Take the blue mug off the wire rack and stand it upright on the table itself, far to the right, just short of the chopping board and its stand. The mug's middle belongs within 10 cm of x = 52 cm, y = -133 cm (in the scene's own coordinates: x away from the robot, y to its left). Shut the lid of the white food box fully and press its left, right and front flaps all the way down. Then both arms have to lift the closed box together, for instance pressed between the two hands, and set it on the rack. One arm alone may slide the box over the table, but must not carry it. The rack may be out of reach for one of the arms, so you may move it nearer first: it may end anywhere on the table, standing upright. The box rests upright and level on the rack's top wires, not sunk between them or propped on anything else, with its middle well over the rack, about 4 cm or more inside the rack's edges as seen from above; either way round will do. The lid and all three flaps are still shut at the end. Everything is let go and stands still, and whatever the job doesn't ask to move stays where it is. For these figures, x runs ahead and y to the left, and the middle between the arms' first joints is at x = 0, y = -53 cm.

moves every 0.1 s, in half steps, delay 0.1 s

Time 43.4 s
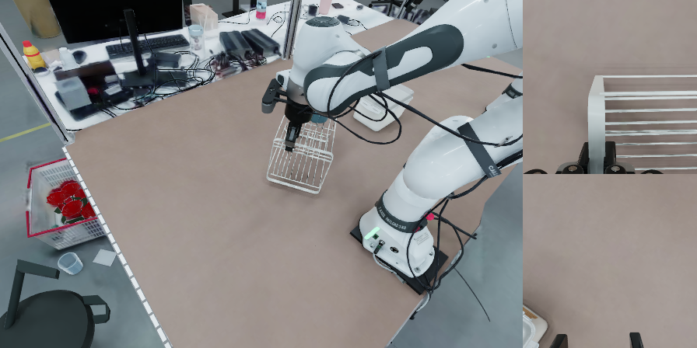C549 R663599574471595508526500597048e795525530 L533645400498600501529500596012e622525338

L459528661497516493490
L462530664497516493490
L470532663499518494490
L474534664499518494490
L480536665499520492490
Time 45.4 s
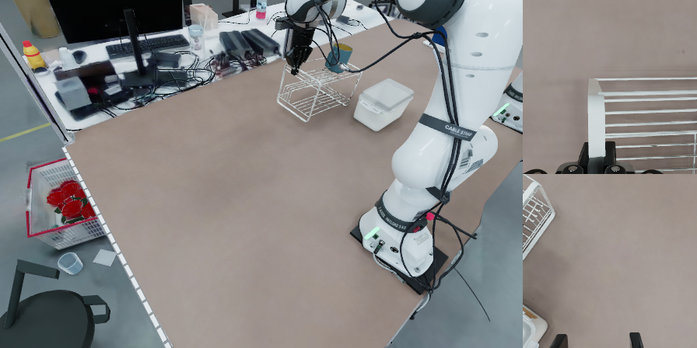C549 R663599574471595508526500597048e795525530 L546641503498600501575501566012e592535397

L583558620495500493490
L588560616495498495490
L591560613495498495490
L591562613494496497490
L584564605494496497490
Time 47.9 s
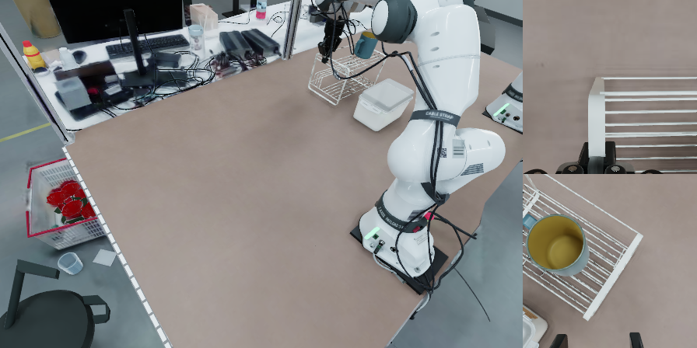C549 R663599574471595508526500597048e795525530 L582648541500600501576499565012e598557422

L501522496
L503506492
L504502490
L504502489
L504502489
L504502489
L504502490
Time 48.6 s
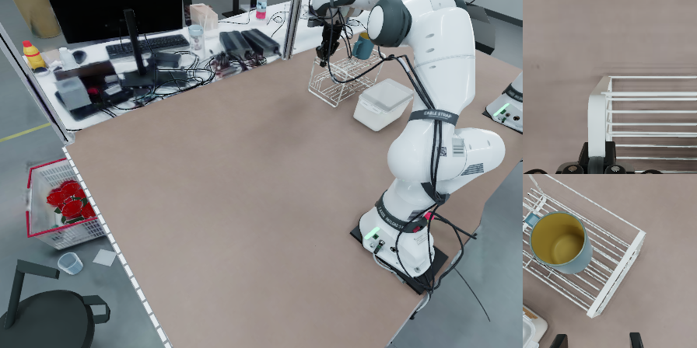C549 R663599574471595508526500597048e795525530 L582651542500600501576499565012e597560424

L504502490
L504502490
L504502490
L503502492
L503502492
L501502492
L501502494
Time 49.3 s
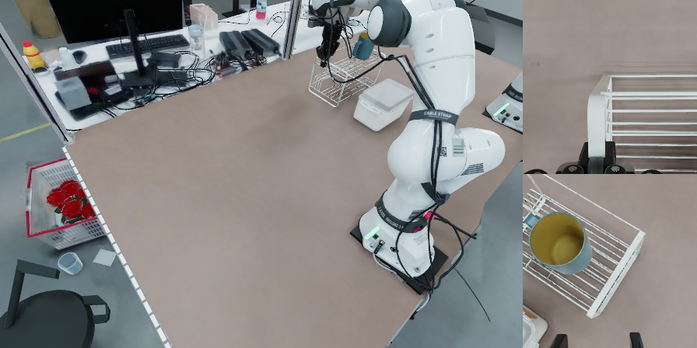C549 R663599574471595508526500597048e795525530 L582651541501600500576499565012e597560424

L501502494500502500514
L501502494
L501502494
L500500500502502500496
L495494505504500501490
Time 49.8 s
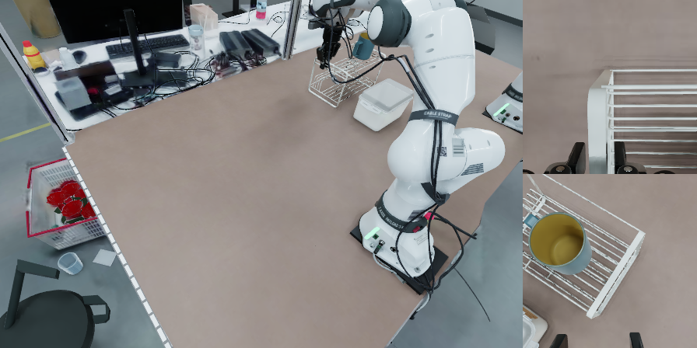C549 R663599574471595508526500597048e795525530 L583653540501600498576500565025e597560424

L495490507504500501491
L495490507
L495492507
L495496505
L495500503
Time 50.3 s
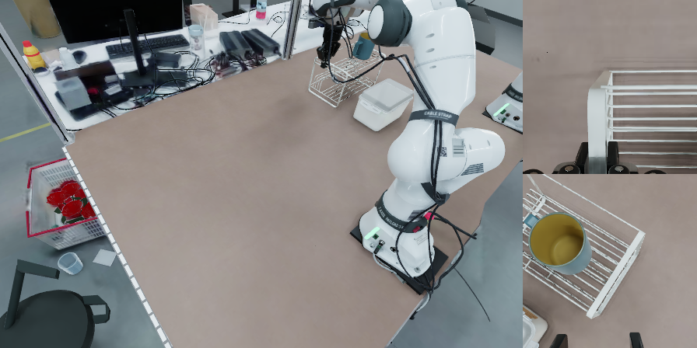C549 R663599574471595508526500597048e795525530 L583651540501600499576500565016e597559424

hold
hold
hold
L500500500500500500518
L500496500500500500518
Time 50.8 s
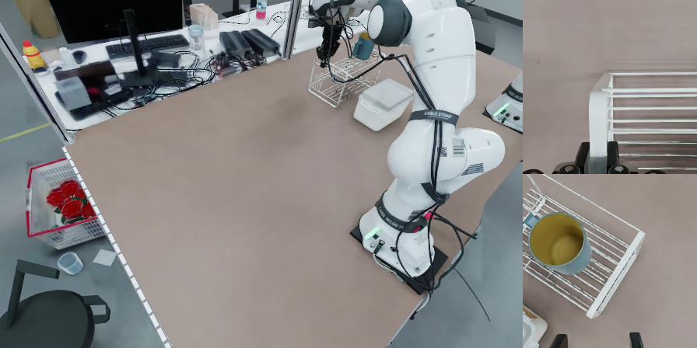C549 R663599574471595508526500597048e795525530 L582651541501600500576499565016e597559424

L500478500500500500524
L500460500500500500511
L502432488500500500506
L506410477
L514404443
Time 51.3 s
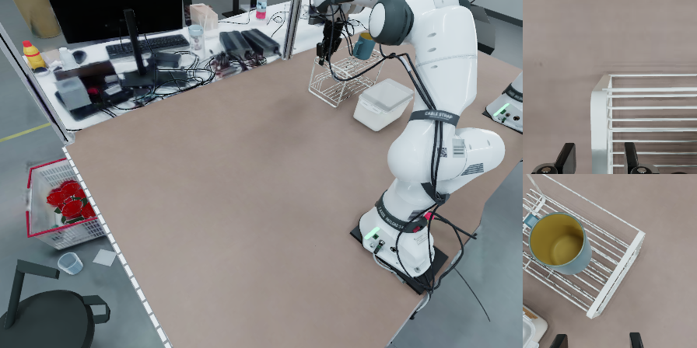C549 R663599574471595508526500597048e795525530 L582647541501600501576499565040e598557422

L521408414496502499500
L533430386498510498500
L543450367503518496500
L552476375509532495500
L558494386515542494500
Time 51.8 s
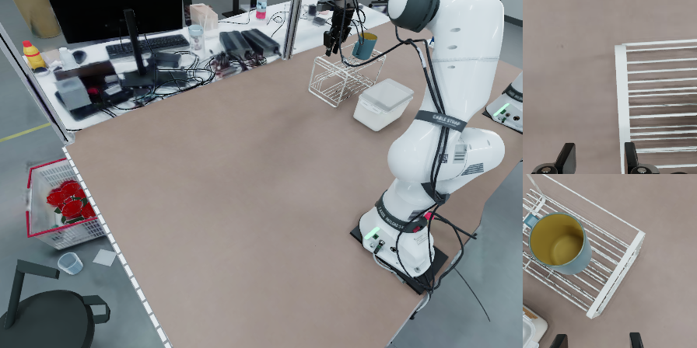C549 R663599574471595508526500597048e795525530 L585632529499600502580499560040e600543410

L561508401519552495508
L563514415521556493508
L561514425523560494510
L558512431523562494500
L557510437525562496506
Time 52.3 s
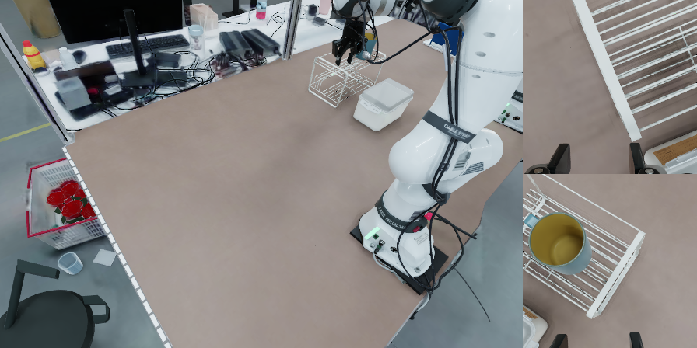C549 R663599574471595508526500597048e795525530 L595634514505599514596491528049e604530392

L557506439525562496500
L557504441527562496507
L556502443527562496500
R490502500 L554502442527562498507
R478506498500498498500 L554500444527562498500
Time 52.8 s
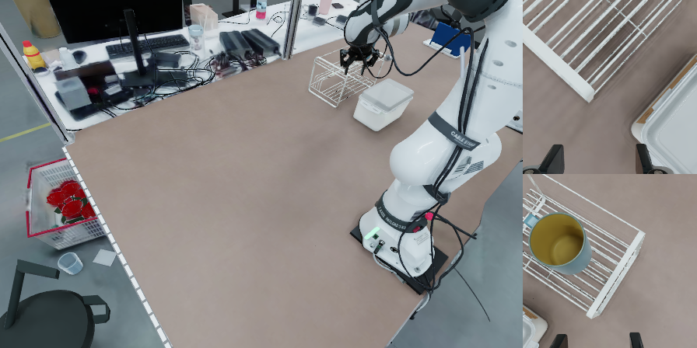C549 R663599574471595508526500597048e795525531 L605638503516595525598488484057e607525380

R452512496499496496500 L556500447527562498507
R426520492499494496500 L557498449527562498500
R394528490497492493500 L559498451527562496506
R372534489495490493500 L563498454527562496500
R370534490495490493500 L564496460525558496505
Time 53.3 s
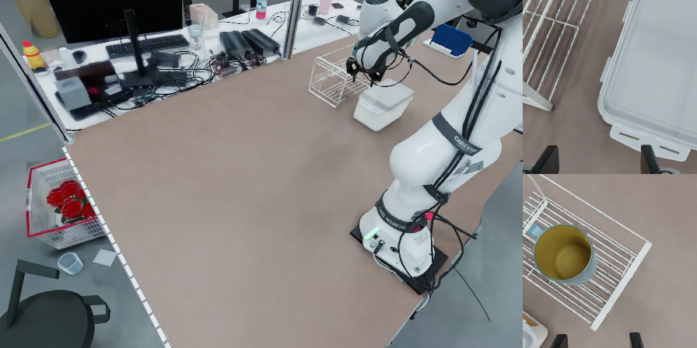C549 R655601572473596508524498597048e788527536 L613642492529591531583492444066e611523372

R374532491495492495500 L563492464523552496500
R399522495494494497500 L555486473517540495500
R422512495496496497500 L546482481513532494500
R452500498 L536478492507520493500
R474492500 L528476501505510493500
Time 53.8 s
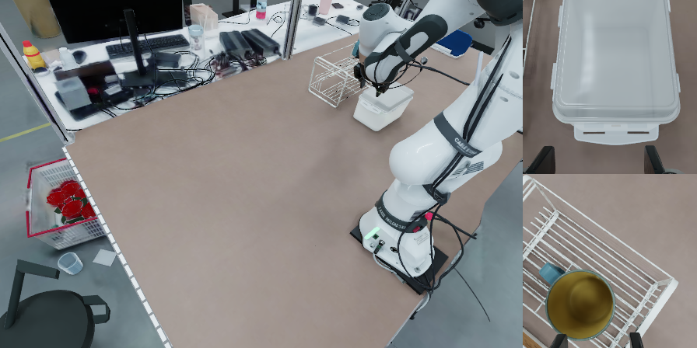C549 R637607571477597505519500598048e771537545 L619645485537587531563500423069e612522369

R486490498 L525474506503504492500
R494490499 L525474508503502492500
R496492497 L525476508503502492500
R496494497 L525476508503502492500
R496496497 L521478508503502494500
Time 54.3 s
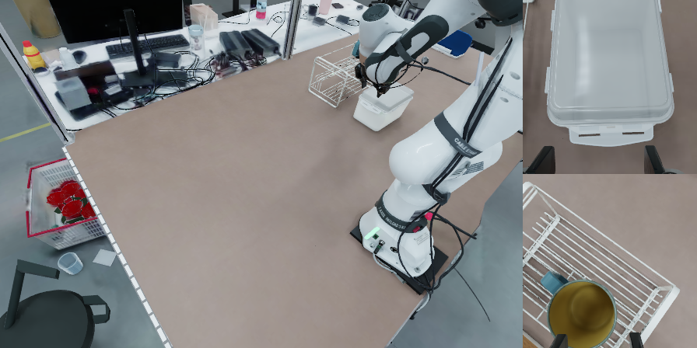C549 R634606571477597504519500598048e768539547 L620644485539587531561501421069e612522368

R496498497 L513482506
L507490507
L501496506
L499500506
L499502506
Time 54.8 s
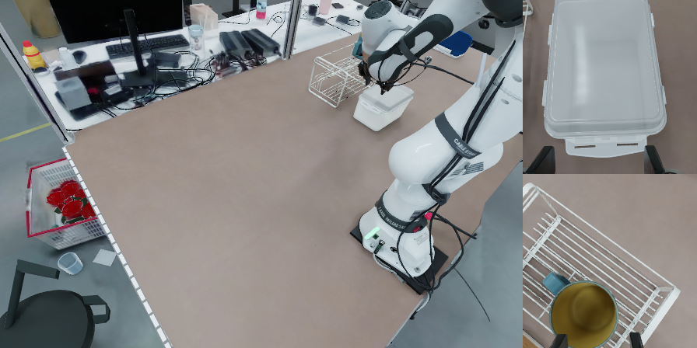C549 R634606570477597505519500598048e768539546 L622642485541586532561500421069e613522366

L499504506
L499504504
L499506504
L499506504
L499506504
L499506504
L499506504
L499506504
L499506504
L500504502
hold
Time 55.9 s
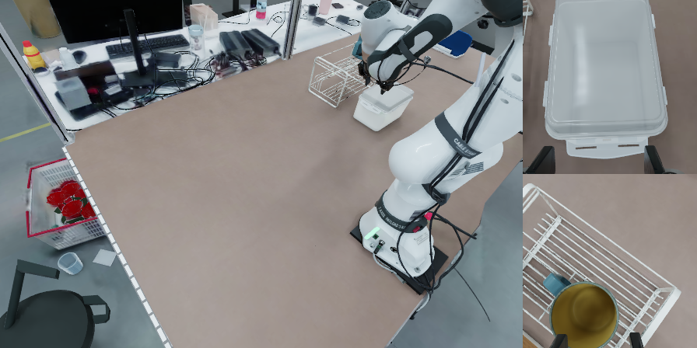C549 R634606570477597505519500598048e768539547 L622642485541586532561500421069e613522367

hold
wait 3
R504510503
R503520507
R504546513
R505568519500502500500
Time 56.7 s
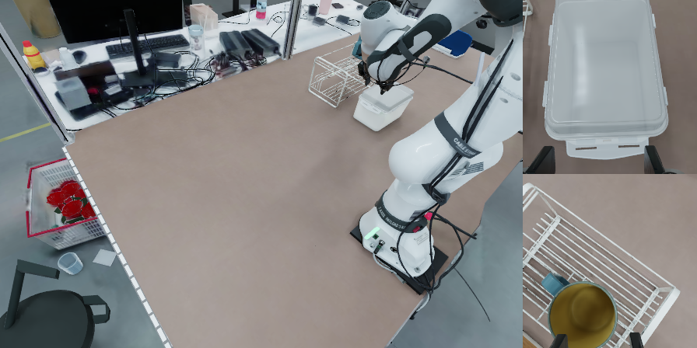C549 R634607571477597504519500598048e767539547 L622642485541586531561500421069e612522367

R499588520
R491598519
R486594512
R483586507
R483570505
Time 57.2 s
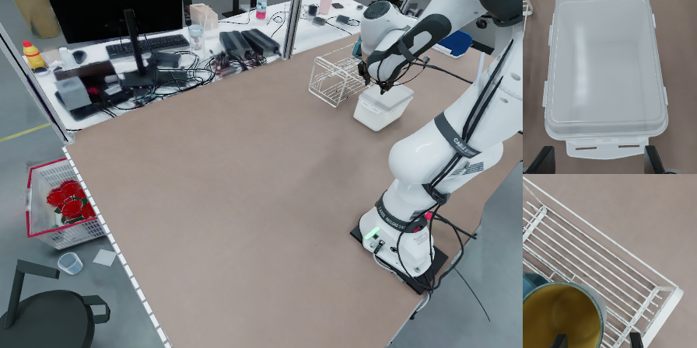C549 R634621574479598504520500598048e765542550 L622642485541586531561500421069e612522367

R485556504
R489540502
R492528501
R494516499
R496510499
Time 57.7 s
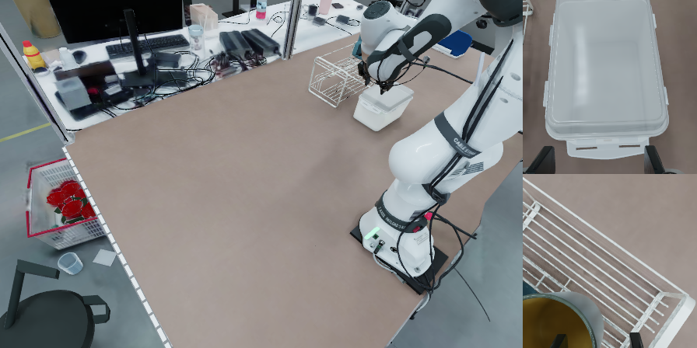C549 R632630575479598503520501598048e762545552 L622642486541586531561500421069e612522367

R496506499503502505467
R496506499503502505467
R496506499503502505468
R498508498503500505484
R500506498
